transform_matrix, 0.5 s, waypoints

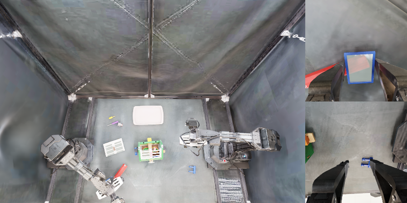R 22 -243 166, -2 0 -100, -3 -100 1, 35. L -196 224 30, 2 2 -100, -56 83 0, 49. Camera -208 8 1243, 44 -2 -90, 0 -100 3
right matrix: 0.999 -0.034 -0.018 0.022 -0.034 -0.999 -0.005 -0.243 -0.018 0.005 -1.000 0.166; gripper: 0.035
left matrix: -0.829 -0.560 0.019 -0.196 -0.559 0.829 0.018 0.224 -0.025 0.004 -1.000 0.030; gripper: 0.049

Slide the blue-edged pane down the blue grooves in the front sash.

right matrix: 0.843 -0.486 -0.230 0.003 -0.506 -0.862 -0.033 -0.221 -0.182 0.144 -0.973 0.156
left matrix: -0.950 -0.244 0.194 -0.193 -0.271 0.954 -0.127 0.099 -0.154 -0.173 -0.973 0.089; gripper: 0.006
